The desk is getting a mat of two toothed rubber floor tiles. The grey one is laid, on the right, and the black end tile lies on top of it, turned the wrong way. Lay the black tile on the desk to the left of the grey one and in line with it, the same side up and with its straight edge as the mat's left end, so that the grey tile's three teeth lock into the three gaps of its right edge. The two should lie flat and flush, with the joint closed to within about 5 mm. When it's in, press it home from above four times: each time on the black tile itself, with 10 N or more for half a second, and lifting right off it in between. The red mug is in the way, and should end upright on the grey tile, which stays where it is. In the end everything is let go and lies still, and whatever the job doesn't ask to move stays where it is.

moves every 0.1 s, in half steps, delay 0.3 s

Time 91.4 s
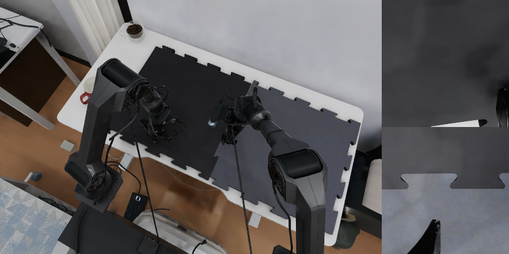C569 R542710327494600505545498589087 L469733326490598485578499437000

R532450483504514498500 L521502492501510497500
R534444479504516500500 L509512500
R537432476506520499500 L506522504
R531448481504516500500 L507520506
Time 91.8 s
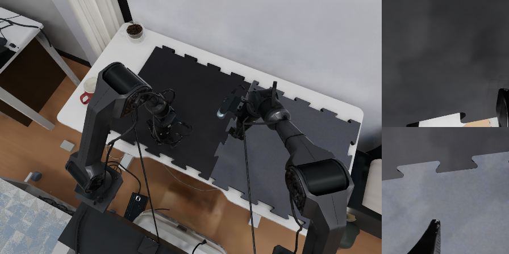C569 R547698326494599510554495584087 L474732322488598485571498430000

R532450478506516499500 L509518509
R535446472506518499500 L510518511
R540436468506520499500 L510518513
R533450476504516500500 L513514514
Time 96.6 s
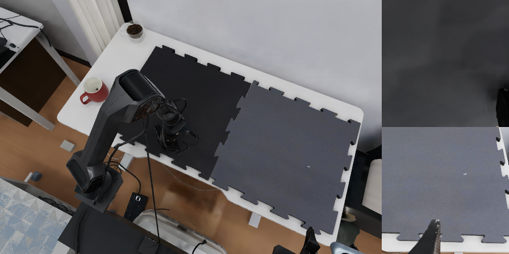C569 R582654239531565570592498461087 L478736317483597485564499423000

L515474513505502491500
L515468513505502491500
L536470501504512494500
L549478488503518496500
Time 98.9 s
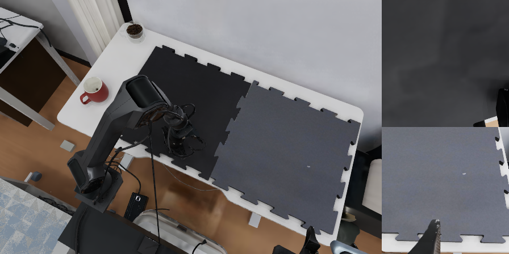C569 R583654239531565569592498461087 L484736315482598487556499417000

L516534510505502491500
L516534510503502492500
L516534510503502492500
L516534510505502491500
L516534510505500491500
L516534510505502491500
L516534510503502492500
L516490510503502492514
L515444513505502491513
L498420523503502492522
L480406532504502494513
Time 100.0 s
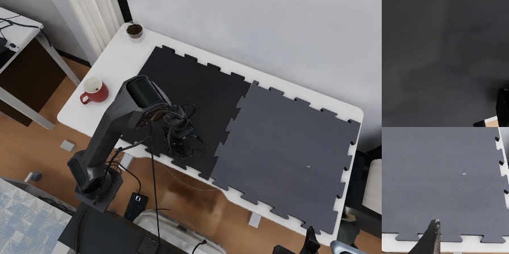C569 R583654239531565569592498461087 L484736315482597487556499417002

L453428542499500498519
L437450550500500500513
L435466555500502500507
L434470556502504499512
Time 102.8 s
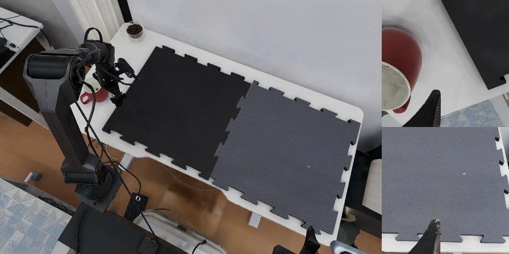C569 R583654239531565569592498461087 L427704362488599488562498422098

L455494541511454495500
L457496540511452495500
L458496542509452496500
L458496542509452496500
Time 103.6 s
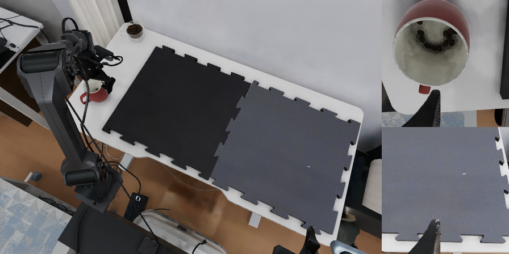C569 R583654239531565569592498461087 L415705373495599490588500452098

L463494535510460498500
L471494532508466498500
L481494525506478499500
L483494521505482497500
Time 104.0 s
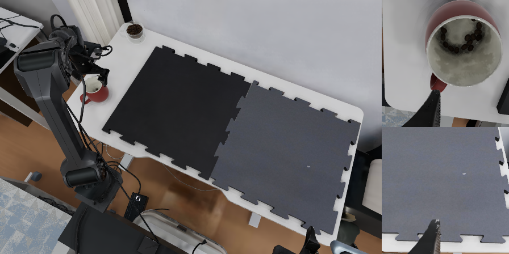C569 R583654239531565569592498461087 L408705378499600494597499476098

L483492519505484497500
L481492520506482499500
L480492523506482499500
L480494523506482499500
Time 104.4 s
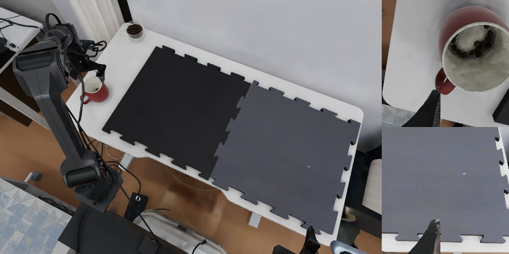C569 R583654239531565569592498461087 L405705380500600495599499489098

L482494522506484499500
L485494516506488499500
L491492513506494499500
L493492512504496500500
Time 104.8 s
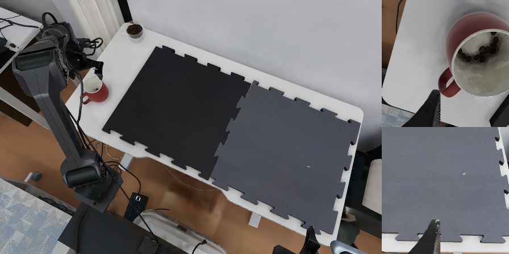C569 R583654239531565569592498461087 L403705382501600497600499499098

L494492512
L494492512
L494492512
L494494510
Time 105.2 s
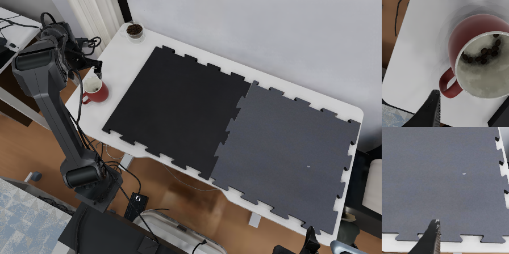C569 R583654239531565569592498461087 L402705383501600497600499501098

L496496506
L497498504
hold
hold
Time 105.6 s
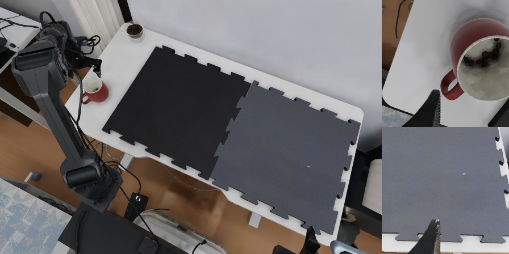C569 R583654239531565569592498461087 L401704384501600498600499502098

hold
hold
L504530494
L507558488
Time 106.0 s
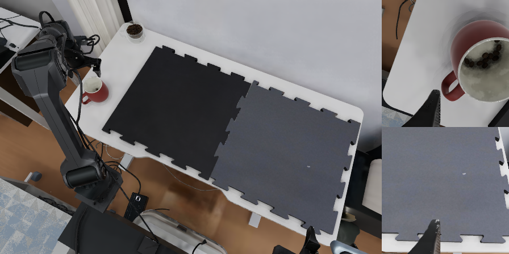C569 R583654239531565569592498461087 L401704384501600499600499502098

L508560485
L508564489
L508556494
L506554495
L505540496
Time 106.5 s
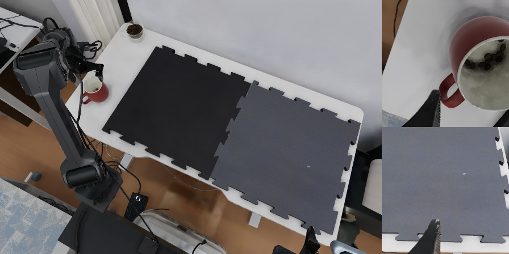C569 R583654239531565569592498461087 L402711382501600498600499502098

L505534496
L504528498
L505528497
L505526496
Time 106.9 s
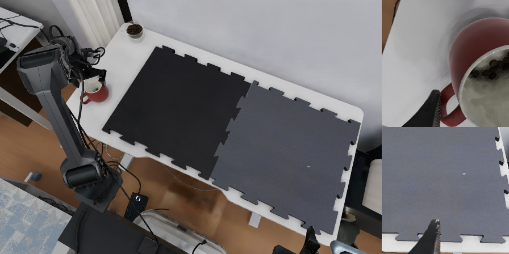C569 R583654239531565569592498461087 L402718382501600498600499503098

L505524496
L505524497
L505524497
L505520497
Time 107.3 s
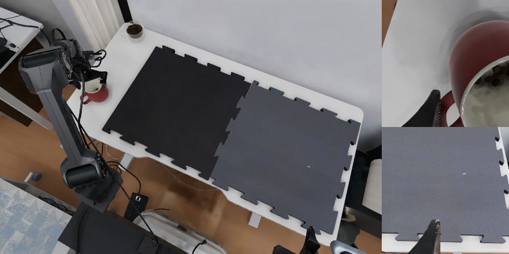C569 R583654239531565569592498461087 L402722382501600498600499503098

L505512497
L505508497
L504504498
L505504497
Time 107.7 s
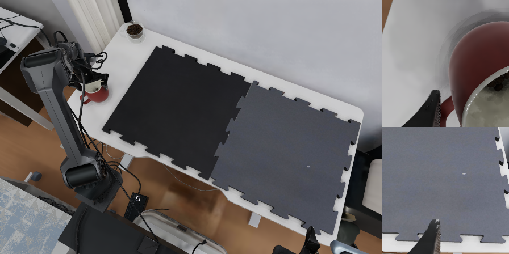C569 R583654239531565569592498461087 L402725381502600498600499503098

L505506497
L505504497
L505504497
L504502498
hold
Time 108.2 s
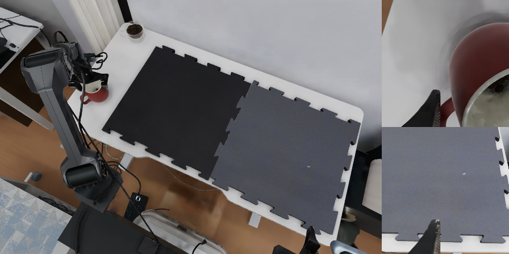C569 R583654239531565569592498461087 L402725381501600498600499503098

hold
hold
L500500500500500500460
L500500500500500500460
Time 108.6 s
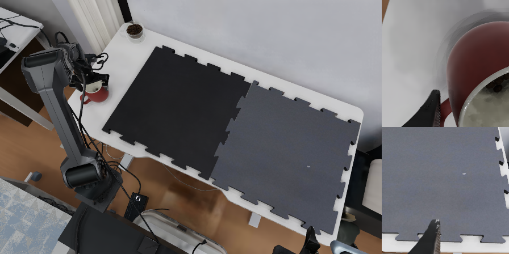C569 R583654239531565569592498461087 L402725381501600498600499503098

L500500500500500500460
L500500500500500500460
L500500500500500500460
L500462500
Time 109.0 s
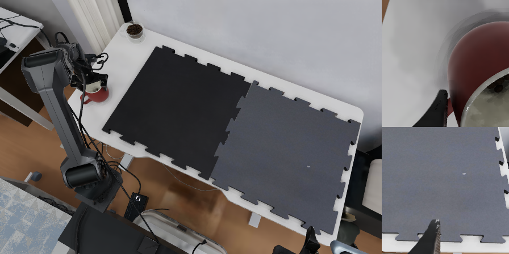C569 R583654239531565569592498461087 L402725381501600498600499502088

L502422499
L516402492502506499490
L530392488502512499490
L552420480503520501490
L570450469502524499490
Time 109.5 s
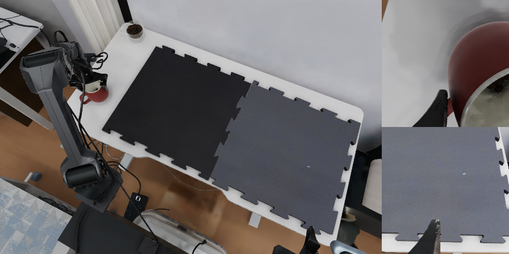C569 R583654239531565569592498461087 L403720380502600497600498502088

L576470464502526499490
L574478465504528500490
L571478473507528501490
L573478477509528500490
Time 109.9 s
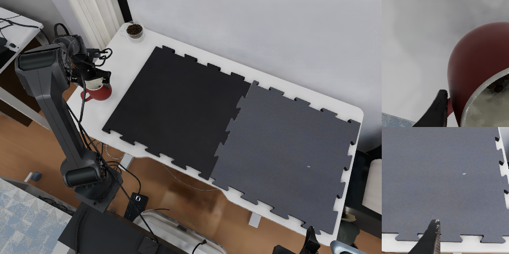C569 R583654239531565569592498461087 L414712373502600495600497491088

L551480487507520501490
L553480486507522501490
L558482482507524501490
L570482476507528501490
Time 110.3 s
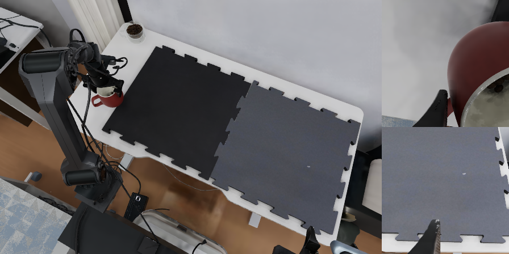C569 R583654239531565569592498461087 L426711367502600495597497477088

L554482483506522499490
L554482483506522499490
L559484481507522501490
L569484474507526501490
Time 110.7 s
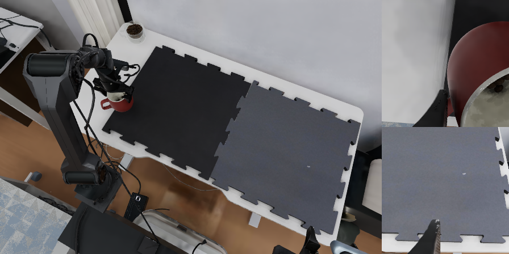C569 R583654239531565569592498461087 L435711362502600495594497467088

L553486481506520499490
L553484481506520499490
L561484480506522499490
L574486474506526499490
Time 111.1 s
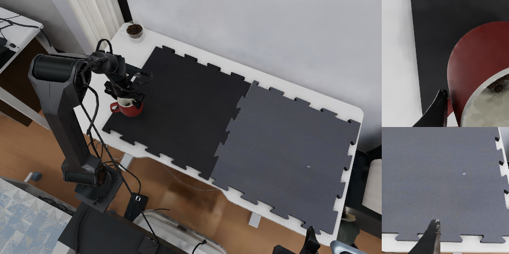C569 R583654239531565569592498461087 L447710355501600495588497454088

L556486482504520500490
L555486481504520500490
L560486478506522499490
L572486470506526499490
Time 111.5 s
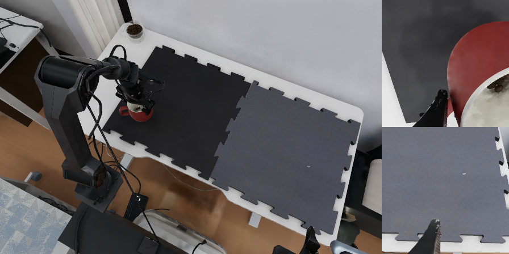C569 R583654239531565569592498461087 L456710351501600495583497444088

L557488480506520499490
L558488482504520500490
L563488479504520498490
L575488471504524498490
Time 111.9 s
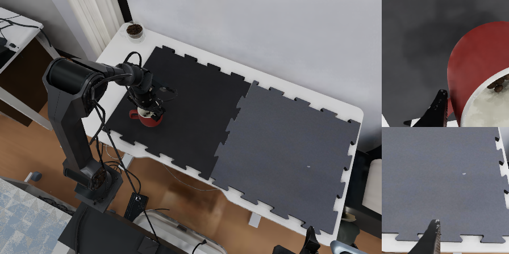C569 R583654239531565569592498461087 L467710344500600495575497433088

L559488483505518497490
L561488484505520497490
L568488481504522498490
L581488475504526498490
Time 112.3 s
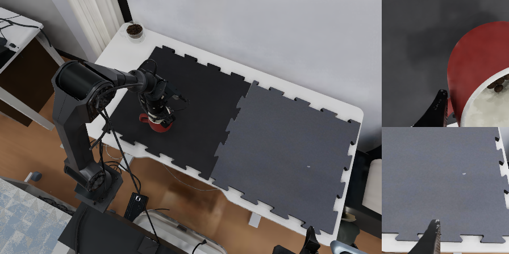C569 R583654239531565569592498461087 L477710338500600496566497425088

L562490482504520498490
L559490481502518499490
L564490476503520501490
L577490470503526501490
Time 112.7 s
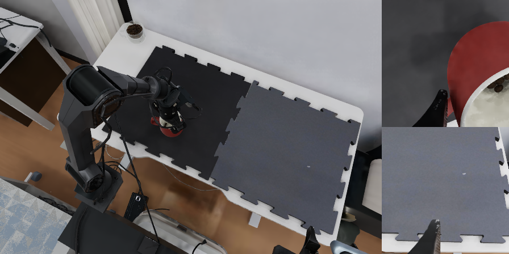C569 R583654239531565569592498461087 L486709334500600497558497418088

L560488478502520499490
L560488478502520499490
L566488475502522499490
L580490469502526499490
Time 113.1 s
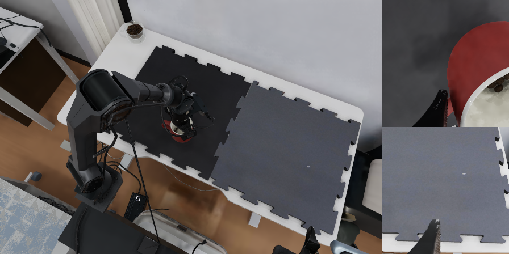C569 R583654239531565569592498461087 L496710328500600497547498412088

L562488477502520499490
L562488477502520499490
L568488475502522499490
L579488467502526499490
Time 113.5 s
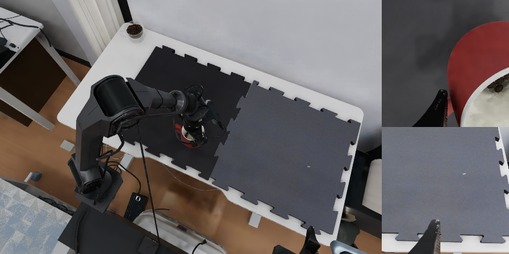C569 R583654239531565569592498461087 L507710323499600497537497407088

L564486476502520499490
L564484476502522499490
L567484473502524499490
L579484467502528499490
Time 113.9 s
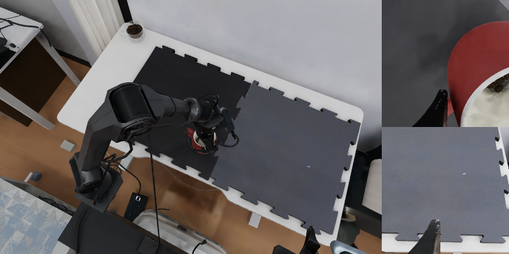C569 R583654239531565569592498461088 L517711317499600497526497404088

L563484475501522497490
L563484475501522497490
L567484473502524499490
L581482466502526499490
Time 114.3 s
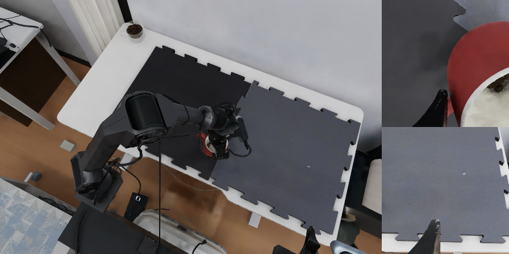C569 R583654239531565569592498461088 L528711311498600497512498401088

L564480472501522497490
L564482472501520497490
L569488472501520497490
L567490473501518497490
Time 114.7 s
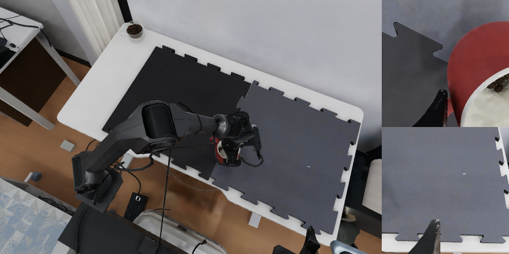C569 R583654239531565569592498461088 L539712305498600498500498400088

L562496473501512497490
L555500476501506497490
L546500480
L531502490
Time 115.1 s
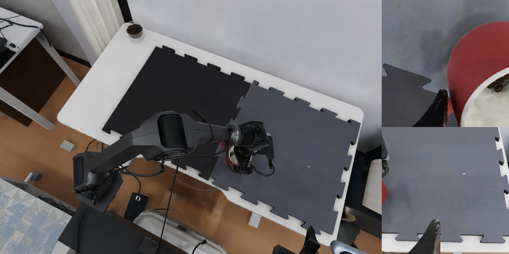C569 R583654239531565569592498461088 L547714301497600498492498400088

L519502498
L512494503
L513492505
L518490505501500493490
